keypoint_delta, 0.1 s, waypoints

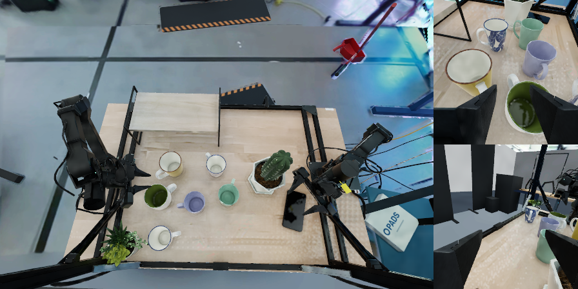R 285 732 105, -84 8 -54, -55 -14 83, 80. L -259 762 188, 80 60 10, 18 -7 -98, 40. Camera 932, 0 91 41, 100 0 0

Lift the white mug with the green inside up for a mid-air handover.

L500500495496508500493505509
